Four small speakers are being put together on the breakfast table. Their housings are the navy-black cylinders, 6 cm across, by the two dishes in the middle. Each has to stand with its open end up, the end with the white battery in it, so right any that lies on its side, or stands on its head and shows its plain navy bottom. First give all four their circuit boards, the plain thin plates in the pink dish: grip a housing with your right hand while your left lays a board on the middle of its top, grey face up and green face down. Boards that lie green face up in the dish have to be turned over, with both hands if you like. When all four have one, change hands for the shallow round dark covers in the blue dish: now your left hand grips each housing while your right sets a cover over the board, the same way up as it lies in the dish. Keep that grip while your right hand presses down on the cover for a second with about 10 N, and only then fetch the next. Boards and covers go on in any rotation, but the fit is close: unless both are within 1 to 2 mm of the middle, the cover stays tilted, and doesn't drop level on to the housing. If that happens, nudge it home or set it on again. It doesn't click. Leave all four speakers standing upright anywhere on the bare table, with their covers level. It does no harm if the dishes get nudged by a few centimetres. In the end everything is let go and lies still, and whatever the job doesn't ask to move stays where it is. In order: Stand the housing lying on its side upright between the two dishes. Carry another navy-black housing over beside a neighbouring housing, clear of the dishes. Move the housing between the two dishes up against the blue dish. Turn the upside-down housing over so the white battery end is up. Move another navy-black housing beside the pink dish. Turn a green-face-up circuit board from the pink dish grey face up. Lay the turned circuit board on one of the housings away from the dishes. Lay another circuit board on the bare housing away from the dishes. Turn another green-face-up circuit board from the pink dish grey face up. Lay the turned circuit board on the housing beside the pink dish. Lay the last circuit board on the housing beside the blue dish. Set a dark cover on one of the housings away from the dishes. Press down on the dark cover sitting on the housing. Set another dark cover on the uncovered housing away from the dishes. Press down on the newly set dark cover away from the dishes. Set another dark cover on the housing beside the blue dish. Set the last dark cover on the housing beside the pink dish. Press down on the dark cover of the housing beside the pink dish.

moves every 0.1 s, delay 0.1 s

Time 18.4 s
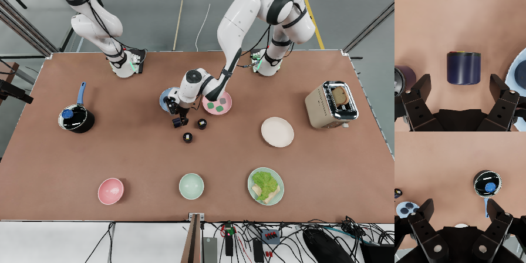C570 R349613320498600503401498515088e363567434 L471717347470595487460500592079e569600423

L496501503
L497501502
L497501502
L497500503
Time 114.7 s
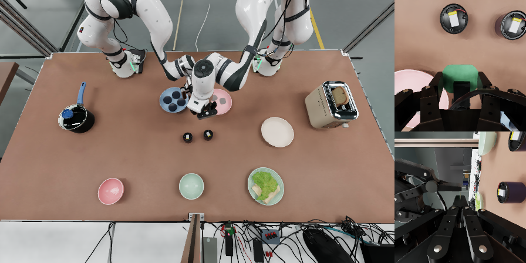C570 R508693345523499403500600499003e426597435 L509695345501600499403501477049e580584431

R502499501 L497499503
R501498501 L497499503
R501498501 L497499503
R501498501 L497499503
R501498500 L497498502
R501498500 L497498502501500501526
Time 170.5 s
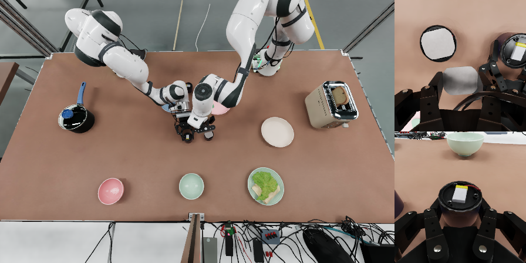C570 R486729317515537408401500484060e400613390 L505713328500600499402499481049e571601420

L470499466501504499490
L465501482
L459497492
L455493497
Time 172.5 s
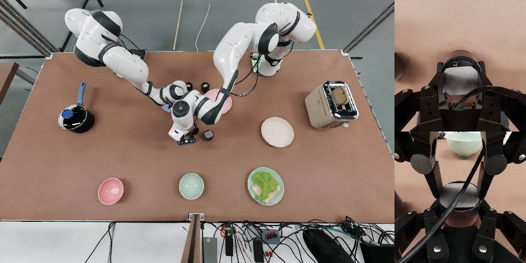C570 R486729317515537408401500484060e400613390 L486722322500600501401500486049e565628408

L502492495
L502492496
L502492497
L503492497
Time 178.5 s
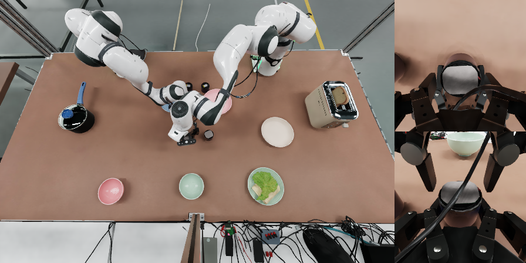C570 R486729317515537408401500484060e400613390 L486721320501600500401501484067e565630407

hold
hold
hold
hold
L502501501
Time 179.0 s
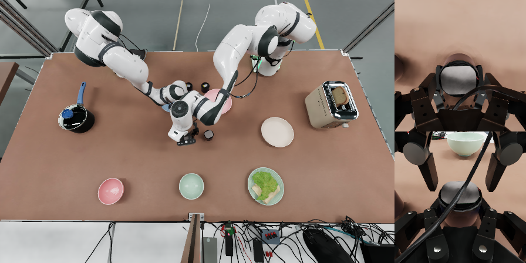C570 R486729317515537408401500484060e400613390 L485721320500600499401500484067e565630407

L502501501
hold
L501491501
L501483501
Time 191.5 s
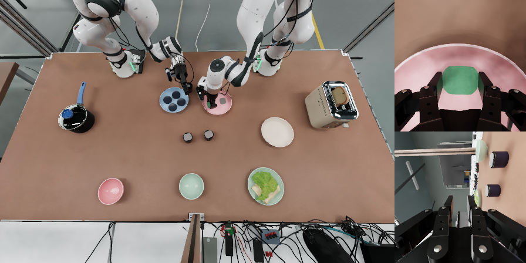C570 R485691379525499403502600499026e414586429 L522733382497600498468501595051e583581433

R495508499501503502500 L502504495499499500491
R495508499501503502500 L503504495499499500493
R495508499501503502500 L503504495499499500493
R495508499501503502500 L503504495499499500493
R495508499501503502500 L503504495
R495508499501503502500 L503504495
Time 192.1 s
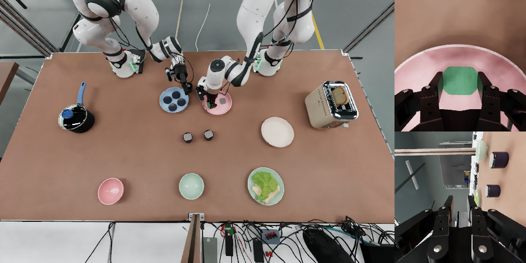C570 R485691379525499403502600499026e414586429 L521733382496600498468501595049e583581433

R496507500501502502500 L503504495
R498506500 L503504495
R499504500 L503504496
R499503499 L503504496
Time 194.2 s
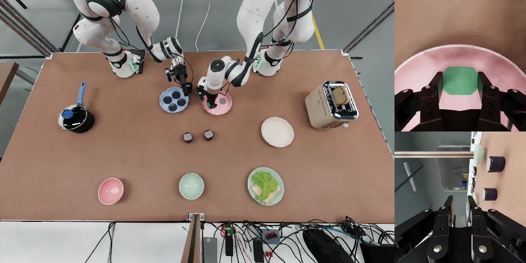C570 R483693376522500402500600500026e414587429 L521733382496600498468501595049e584581433

R504501492 L500463494499494500490
R504501495 L498459496500489499490
R504501497 L494457497501479498490
R504502498 L489457496502472498490
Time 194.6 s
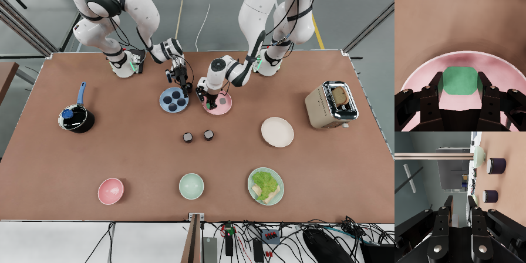C570 R484693375521500402500600500026e414587429 L520727377495600497458501591049e585580434

R504502498 L485457494502466498490
R504501498 L483458491502462497490
R504501498 L483458490502460497490
R504502498 L483458489502459497490
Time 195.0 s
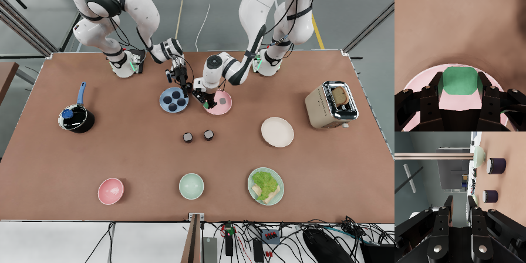C570 R484693375521500402500600500026e414587429 L514718373495600497428498570049e586578436

R504501498 L482459488502459497490
R504501498 L482460487502458497490
R504501498 L481462486502458497490
R504501498 L480464485502458497490
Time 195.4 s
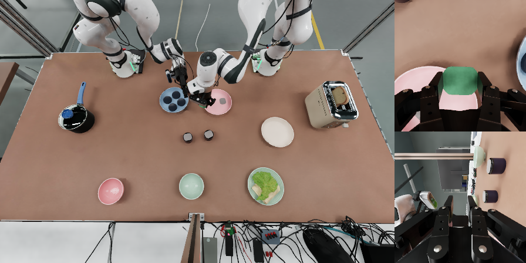C570 R484693375521500402500600500026e414587429 L508707368496600498406497534049e585579437

R504501498 L479467486502458496490
R503502497 L478468487503459497490
R502502497 L472473491503465497490
R500502498 L467477494502471497490
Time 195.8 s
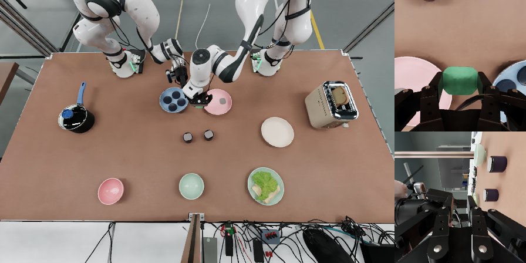C570 R485693375523500403500600500026e414587429 L501699362497600499400497495049e582581436

L463483499501480497490
L460488502501488497490
L468491504501493497490
L477492504501495497490
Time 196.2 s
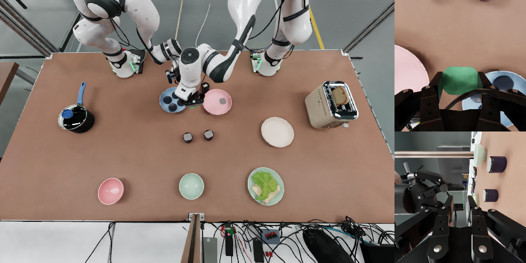C570 R484693374523500403500600500026e414587428 L490697361498600499402498481049e576586436

L488492504501496497490
L496490505501496498490
L500488506501496498490
L502487506501496498490
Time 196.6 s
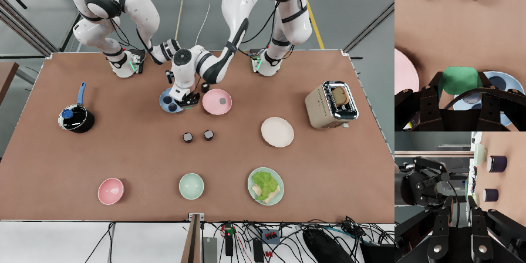C570 R485693374523500403500600500026e414587428 L487698361498600499402498480049e573589435

L502487506501497498490
L502487507501497498490
L503488507501497498490
L503488507501497498490
L503488507501497498490
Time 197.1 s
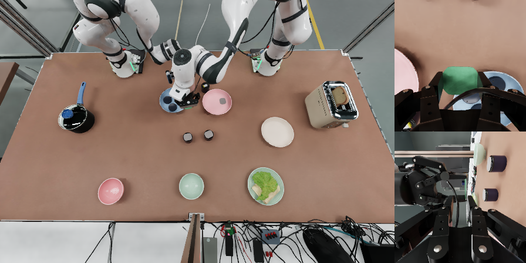C570 R485693374523500403500600500026e414587428 L487698361498600499402498480049e573589435

L503488507501497498490
L503488507501497498490
L502488506501497498490
L502490504
L503492503
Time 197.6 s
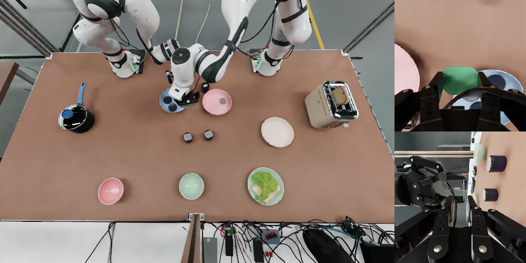C570 R485693374523500403500600500026e414587428 L487696362500600500402500478049e573589435

L504495501
L504496501
L504496501
L504496502
L504496502
L504496502
L504496502
L504496502
L503496502
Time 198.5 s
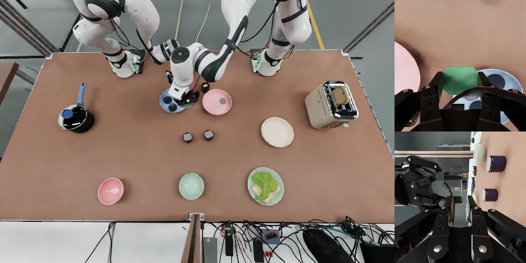C570 R485693374523500403500600500026e414587428 L487696362500600500403500477049e573589436

L503497502
L502498501
L503499501
L503499501
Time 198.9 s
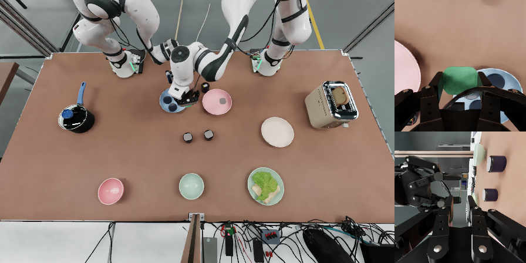C570 R485693374523500403500600500026e414587428 L487695362500600500403500477049e573589436

L503500501
L502500501
L502500501
L502500501
L502500501
L502500501
L502500501
L502500501
L502500501
L502500501
L502500501
L502500501
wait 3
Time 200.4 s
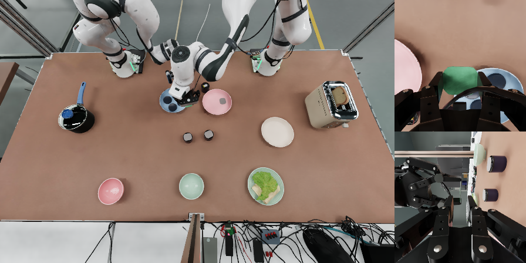C570 R485693374523500403500600500026e414587428 L488695362500600501403500477049e573588436

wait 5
R500500499
R500500498
R501500495
R502500491
R504500488
R505500485
R506501483
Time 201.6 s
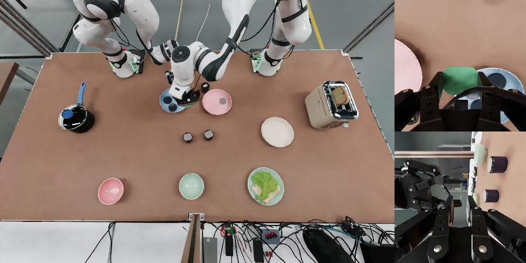C570 R484693372523500403500600500026e414587427 L488695362500600501403500477049e574588436

R507502481
R509503481
R510503481
R511504481
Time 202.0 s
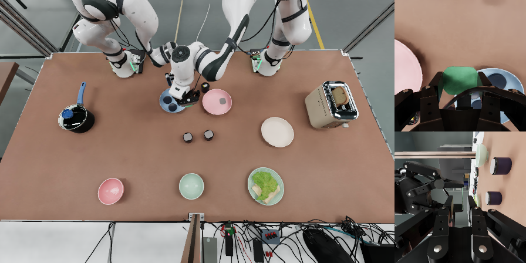C570 R484692368523499403501600499026e413587426 L488695362500600500403500477049e574588436

R511504481
R510505483
R509505485
R509506489
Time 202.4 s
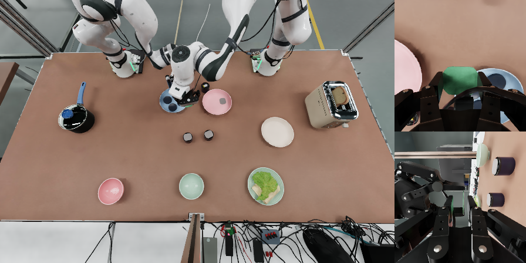C570 R485692364523499403501600499026e412587425 L488695362500600500403500477049e574588436

R508506492
R508506494
R508506495
R508506495
R508506495
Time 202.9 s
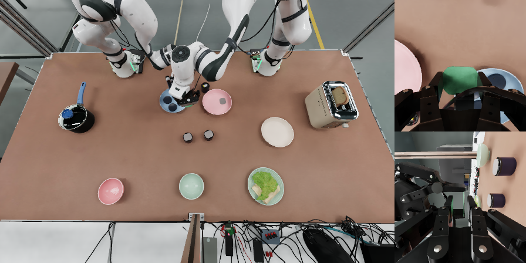C570 R486692364523499403501600499026e412588424 L488695362500600500403500477049e574588436

R507505495501500501474
R505505497500500500474
R503504499500500500476
R502502500499500500492
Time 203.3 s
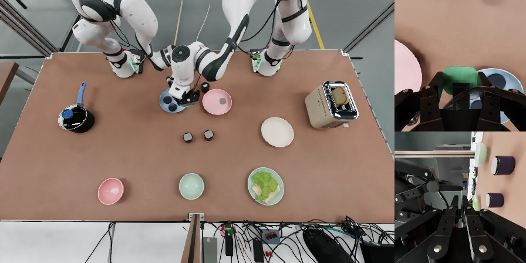C570 R487693362523501403500600501003e412588424 L488695362500600500403500477049e574588436

R502500501
hold
hold
hold
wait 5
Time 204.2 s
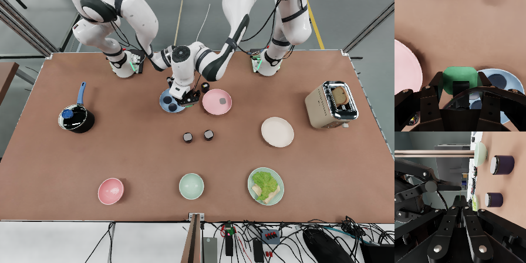C570 R487693362523500403500600500003e413588424 L488695362500600500403500477049e574588436

hold
hold
hold
hold
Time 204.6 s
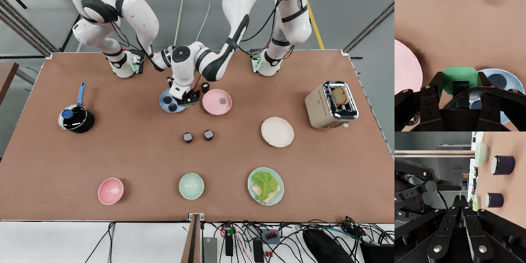C570 R487693362523500403500600500003e413589424 L488695362500600500403500477049e574588436

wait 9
L498499500500500500526
L498499500500500500526
L498499500500500500526
L500500499500500500516
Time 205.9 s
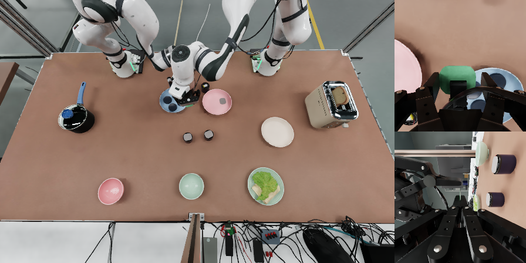C570 R489692363524499403501600499003e413589424 L487695363500600500403500478070e574588436

R495503499 L503501497
R493504499 L504501497
R493504499 L504501497
R494504499 L504501497
R494504499 L504501497
R494504499 L504501497
R494504499 L504501497
R494504499 L504501497
R494504499 L503501497
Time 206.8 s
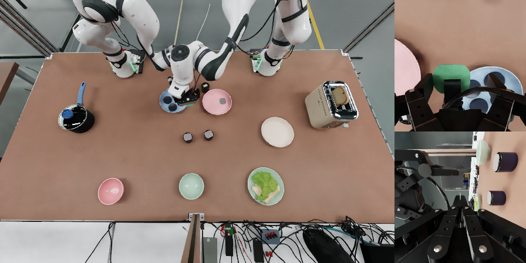C570 R489693363524499403501600499003e414589424 L487695363500600500403500478074e574588436

R495503499 L503501498
R496502499502501496498 L502501499
R498501499503501492498 L502501500
R499500500507500473498 L502502500
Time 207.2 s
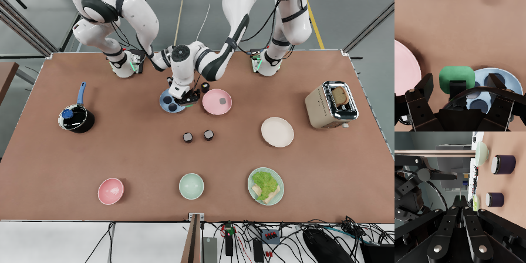C570 R487693362523499403502600500003e413589424 L487695362500600500403500477074e574588436

R500500501511500457498 L502502501
R501500502514500442498 L502503502
R501500502516500433498 L502504502
R502500502516499428498 L502504503
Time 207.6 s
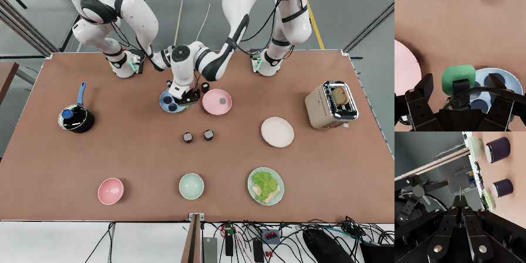C570 R487693362522500402550586512003e412589422 L487695362500600500403500477074e574588436

R503501501517499426498 L501504503
R503501501517499425498 L501503503
R503501501517499425498 L500503502
R503501501517499424498e497507487 L500503502
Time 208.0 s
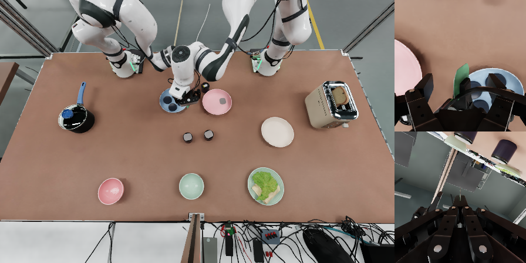C570 R487693362522500403595524522003e411590418 L488695362500600500403500477074e574588436

R503501502517499424498e497507487 L500503502
R504500502517499424498 L500503502
R504499503517499424498 L500502502
R503500502517499424498 L500502502
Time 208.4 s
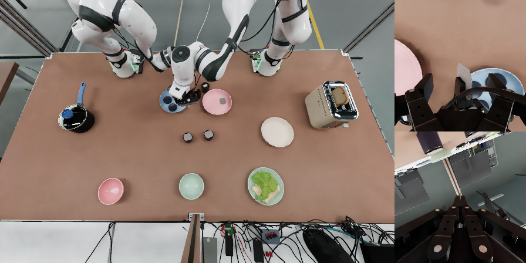C570 R487693362522500403583447519003e410592415 L488695362500600500403500477074e574588436

R502501501518499424498 L500502502
R502502501516499430498 L499502502
R502502501515499436498 L499502502
R503501502511500455498 L499502502
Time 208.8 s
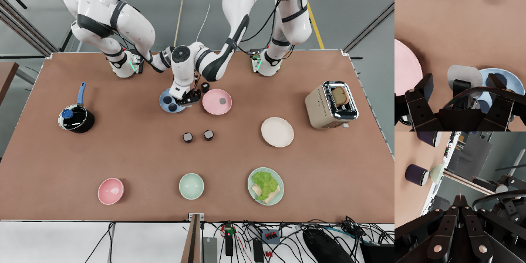C570 R487693362522499403525403506003e407594410 L488695363500600500403500477074e574588436

R503501502507500471498 L499502502
R503500503504499484498 L499502502
R504499502502499491498 L499501502
R503499502501499494498 L499501502
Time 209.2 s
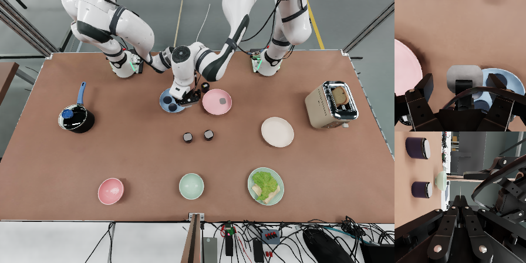C570 R487694362522500402504400501003e406596407 L488696363500600500403500477074e574588436

R503499502501499496498
R503499502501499496498
R503499502501499496498
R503499502501499496498
R502499502501500497498
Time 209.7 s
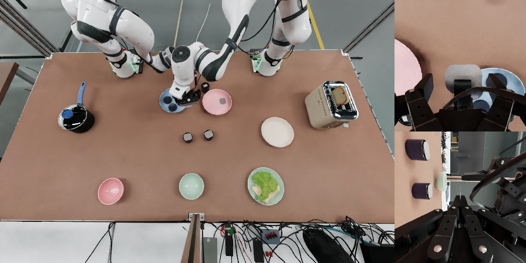C570 R487693362522500403502400501003e406596407 L488696363500600500403500477074e574588436

R502499502500500497498
R502499501500500497498
R502500501501500497498
R502500502501499497498
R502500502501499497498
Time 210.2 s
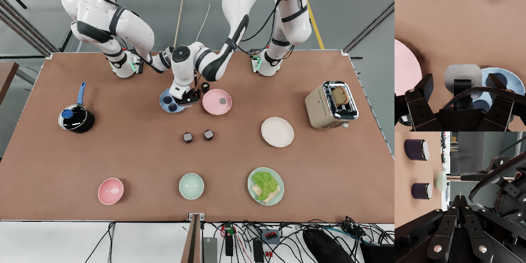C570 R487693362522500403502400501003e406596407 L488696363500600500403500478074e574588436

R502500502501499497498
R502500502501499497498
R502500502501499497498
R502500501
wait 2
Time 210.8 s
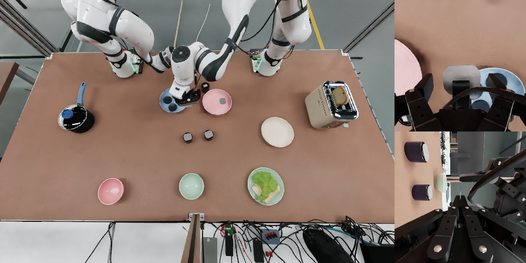C570 R487693362523500403500400500003e406596406 L488696363500600500403500477074e574588436

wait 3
L500499500
hold
L499499499
L498498499
L498498499
L498498499
L498498499
L498498499
L498498499
L497498499
L498498500
hold
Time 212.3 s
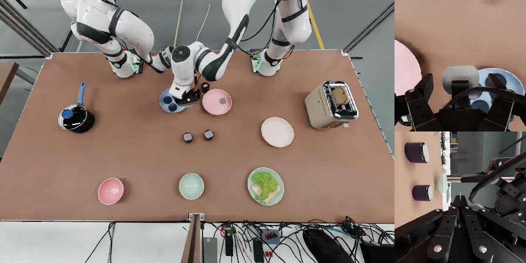C570 R487693362523500403500400500003e406596406 L487695363500600500403500477074e574588436

hold
hold
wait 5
L500501500500500500464
L500501500500500500464
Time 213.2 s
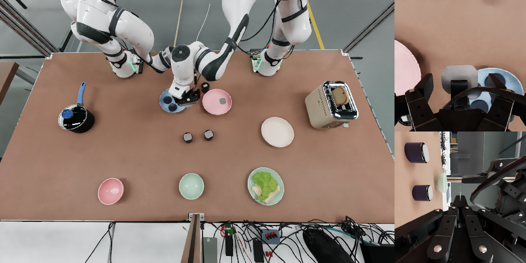C570 R487693362523500403500400500003e406596406 L487695363500600500403500477074e574588436

L500501500500500500464
L500501500500500500480
L500501500500500500489
L500501500500500500489
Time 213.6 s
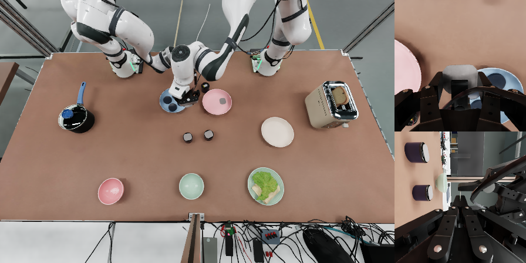C570 R487693362523500403500400500003e406596406 L487695363500600500403500477049e574588436

L500501500500500500489
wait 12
R500500500500500500522
R500500500500500500522
R500500500500500500522
R500500500500500500508
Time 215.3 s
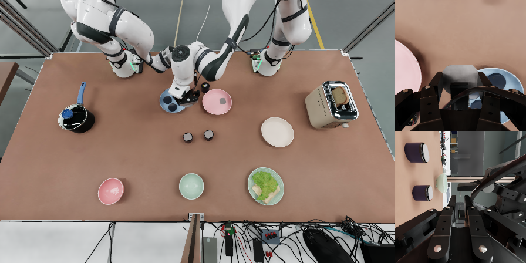C570 R487693363523500403500400500024e406596406 L487696363500600500403500477049e573588436

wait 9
R499500504
R498500508
R495501522
R491501536
R489502540501501499500
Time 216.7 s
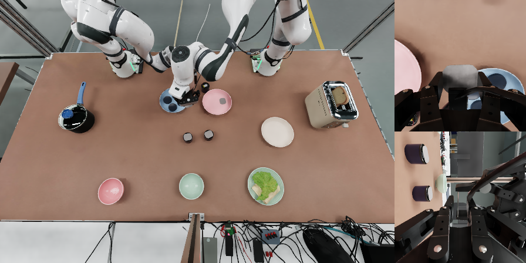C570 R488693365524499403499400501024e406596407 L487696363500600500403500477049e573588436

R489503539
R497503538506502489540
R504504537511502481540
R515506548518504466540
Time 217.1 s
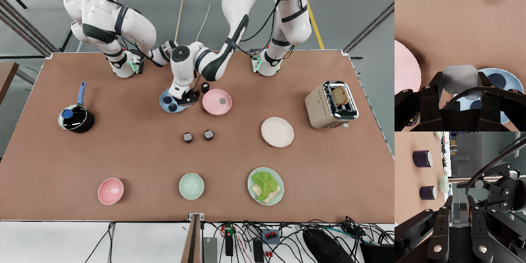C570 R488693377525501403490401496039e409597408 L487696363500600500403500477049e573588436

R522508558524505456540
R529510566528509449530
R532513569531511446516
R534520570532515445500
